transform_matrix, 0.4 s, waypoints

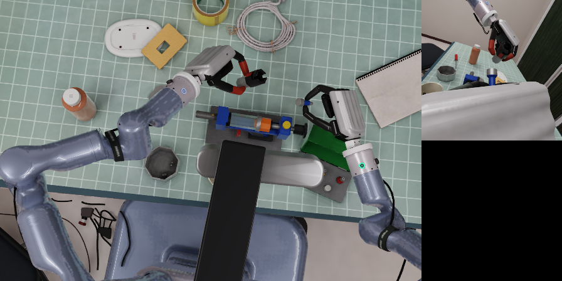R 454 -162 269, 15 97 -21, 93 -7 35, 9, tips -12 80 141, -27 104 138, -27 76 81, -46 82 80, -64 89 75. L 485 -24 272, -16 -91 -38, 98 -11 -15, 25, tips 13 72 142, 28 113 140, 26 80 79, 43 82 74, 61 89 69. Camera 141 7 1386, 18 2 -98, 13 -99 0
right matrix: -0.323 0.934 0.153 0.454 0.251 -0.072 0.965 -0.162 0.913 0.350 -0.211 0.269; gripper: 0.009; thumb: -0.012 0.080 0.141; index: -0.027 0.104 0.138; middle: -0.027 0.076 0.081; ring: -0.046 0.082 0.080; little: -0.064 0.089 0.075
left matrix: -0.097 0.982 -0.164 0.485 0.401 -0.112 -0.909 -0.024 -0.911 -0.154 -0.383 0.272; gripper: 0.025; thumb: 0.013 0.072 0.142; index: 0.028 0.113 0.140; middle: 0.026 0.080 0.079; ring: 0.043 0.082 0.074; little: 0.061 0.089 0.069

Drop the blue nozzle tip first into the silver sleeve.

right matrix: -0.257 0.952 0.168 0.468 -0.148 -0.211 0.966 -0.135 0.955 0.223 0.195 0.301; gripper: 0.000
left matrix: -0.097 0.982 -0.164 0.486 0.402 -0.112 -0.909 -0.024 -0.911 -0.153 -0.384 0.272; gripper: 0.000
